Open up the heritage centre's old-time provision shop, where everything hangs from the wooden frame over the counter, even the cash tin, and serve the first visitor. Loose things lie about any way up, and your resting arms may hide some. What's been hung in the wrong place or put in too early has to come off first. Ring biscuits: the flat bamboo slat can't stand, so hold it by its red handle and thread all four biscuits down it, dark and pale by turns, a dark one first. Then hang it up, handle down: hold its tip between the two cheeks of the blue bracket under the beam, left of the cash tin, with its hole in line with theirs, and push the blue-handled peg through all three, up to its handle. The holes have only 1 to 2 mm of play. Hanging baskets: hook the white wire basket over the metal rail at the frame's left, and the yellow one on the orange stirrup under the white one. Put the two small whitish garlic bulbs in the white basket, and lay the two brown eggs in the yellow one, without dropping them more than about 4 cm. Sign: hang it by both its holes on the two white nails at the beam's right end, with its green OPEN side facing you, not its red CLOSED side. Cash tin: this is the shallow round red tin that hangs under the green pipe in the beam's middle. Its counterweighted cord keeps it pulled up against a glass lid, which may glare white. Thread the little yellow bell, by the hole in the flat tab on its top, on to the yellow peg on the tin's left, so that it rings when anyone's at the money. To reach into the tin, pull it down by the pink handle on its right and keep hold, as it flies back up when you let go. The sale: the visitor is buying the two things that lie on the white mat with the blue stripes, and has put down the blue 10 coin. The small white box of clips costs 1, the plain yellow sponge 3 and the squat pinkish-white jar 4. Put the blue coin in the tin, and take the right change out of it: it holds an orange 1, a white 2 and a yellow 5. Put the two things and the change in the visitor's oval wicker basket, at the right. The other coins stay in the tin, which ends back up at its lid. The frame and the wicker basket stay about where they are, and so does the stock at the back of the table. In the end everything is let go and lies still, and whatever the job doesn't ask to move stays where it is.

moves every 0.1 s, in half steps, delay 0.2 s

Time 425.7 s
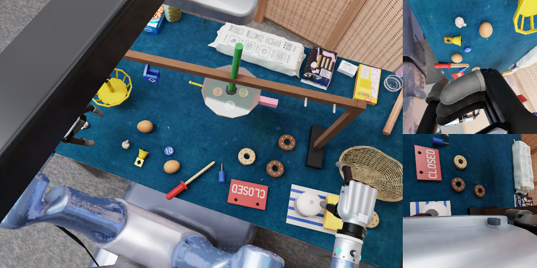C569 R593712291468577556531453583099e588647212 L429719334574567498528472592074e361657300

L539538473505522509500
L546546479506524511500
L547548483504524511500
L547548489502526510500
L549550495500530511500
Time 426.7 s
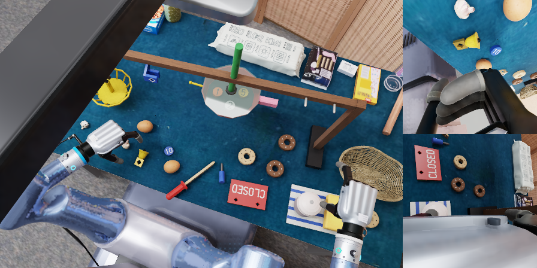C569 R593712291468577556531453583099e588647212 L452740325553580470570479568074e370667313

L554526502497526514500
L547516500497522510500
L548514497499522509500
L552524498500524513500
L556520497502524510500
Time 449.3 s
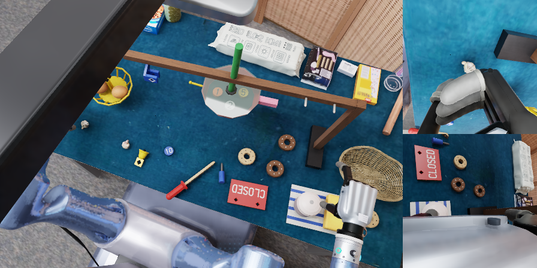C569 R593712291468577556531453583099e588647212 L399751357534594506505492600047e365664305

L503512503492512503500
L503512503492512501500
L501510502496508501500
L500504500
hold
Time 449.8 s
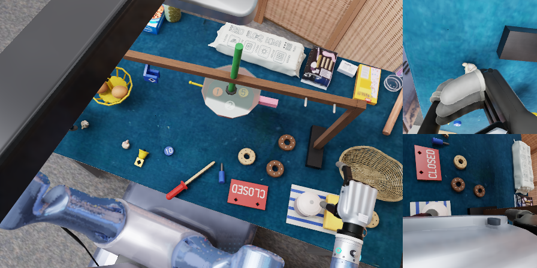C569 R593712291468577556531453583099e588647212 L400754357534594496514499599047e365659308

hold
hold
L504518499
L506532498
L504532499
L500518500
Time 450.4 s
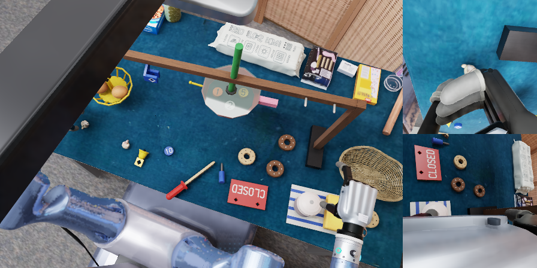C569 R593712291468577556531453583099e588647212 L400755358534594496516499599047e366661308

L499514498
L501516497
L502518499
L502516499
L502514499
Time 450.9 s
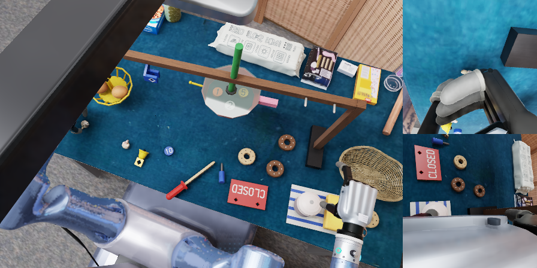C569 R593712291468577556531453583099e588647212 L402761357533594495516499599047e367666308

L502514499
L501514497
L501508497497500499460
L500504500497500499460
L498500501500500500475
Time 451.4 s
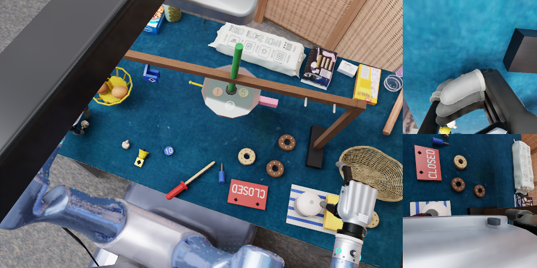C569 R593712291468577556531453583099e588647212 L402764357534594495516499599039e368670308

L498500501500500500482
L499500503500500500482
L498500501500500500482
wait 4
L503452501
L506404500503502501490
L515394501514512503490
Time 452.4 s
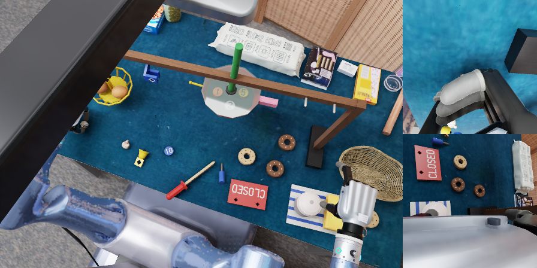C569 R593712291468577556531453583099e588647212 L402763357533594494516500599024e367668308

L521410494522522509490
L513426489522524513490
L510430492522522513490
L513438495523524515490
L516444496523524515490
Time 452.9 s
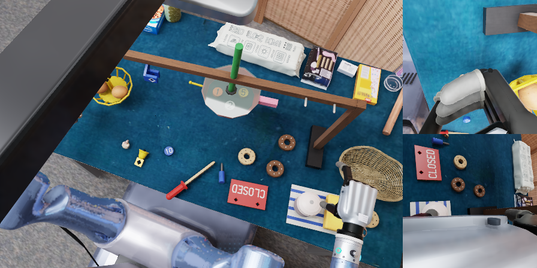C569 R593712291468577556531453583099e588647212 L405742357526596503530489595024e364655307

L518448496523524515490
L520450497523524515490
L522452496521524516490
L523450498521526516490
L525446499523526515490
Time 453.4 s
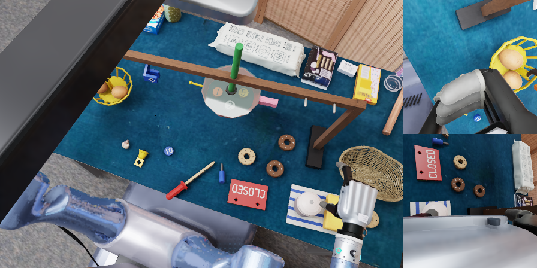C569 R593712291468577556531453583099e588647212 L410727356515597519554476581024e363649305

L526444501525526516490
L527440503524524514490
L527436505524524514490
L530432506524526514490
L531432510524526514490
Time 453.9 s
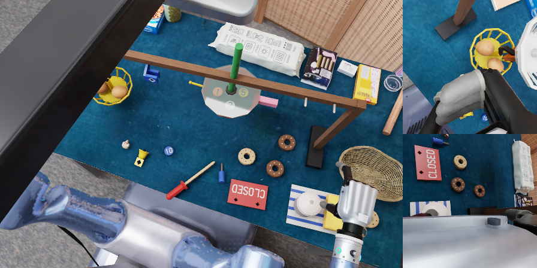C569 R593712291468577556531453583099e588647212 L417713356507593537575471559024e364641306

L532438518526524514490
L536442523526526514490
L539452531526526514490
L540462534524526514490
L543472537524528514490
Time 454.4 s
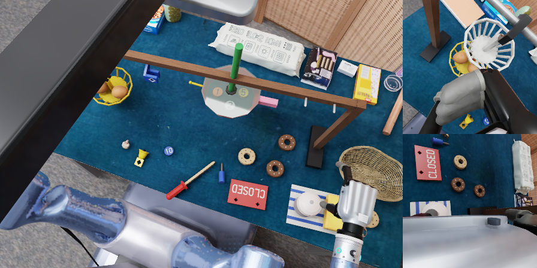C569 R593712291468577556531453583099e588647212 L425696359506583555590471533024e368630307

L542476540524528514490
L527486526516516509490
L508508523506506504490
L500524523
L496524525503502501490
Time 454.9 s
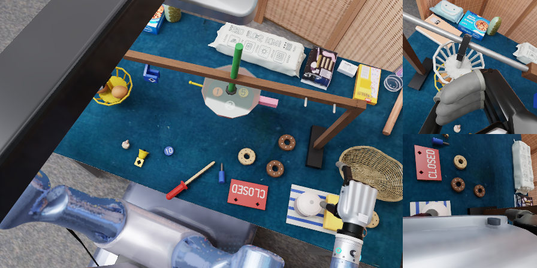C569 R593712291468577556531453583099e588647212 L434690367511572568597478508024e373627313

L500514517
L498510513
L500510511
L498510511
L500508511
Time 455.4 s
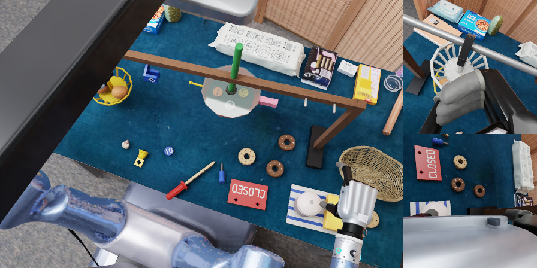C569 R593712291468577556531453583099e588647212 L433695372511572569598479507024e373632315

L500508511
L500508511
L500508511
L500502506502500499521
L503498503502500499521
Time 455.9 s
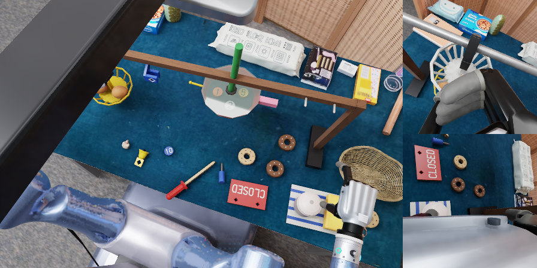C569 R593712291468577556531453583099e588647212 L433698374511572569598479507024e373635317

L503498501499500498515
L503498501499500498505
hold
hold
hold
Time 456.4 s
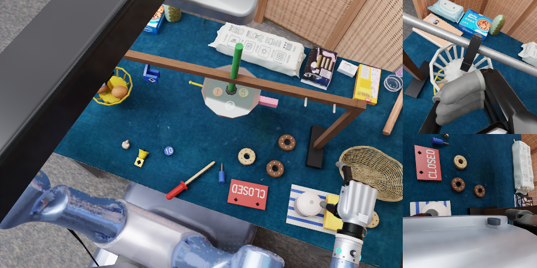C569 R593712291468577556531453583099e588647212 L433698374511572569597479507032e373635316

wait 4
L489468476498500501500
L477434453496500499500
L482468439487496498500
L494522436478492499500
L499546432473492501500
L498526460483494500500
L498530465484496502516
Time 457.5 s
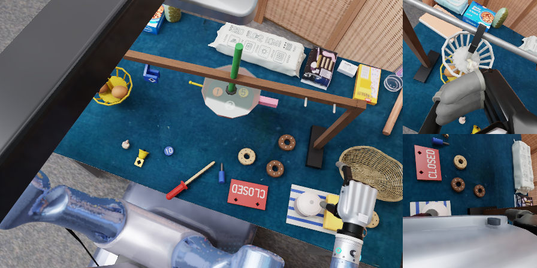C569 R593712291468577556531453583099e588647212 L430693363509578562597479511032e372626311

L497544456480494503516
L498554448475494503509
L502560452474494503500
L502564459474494503500
L502564463474494503500
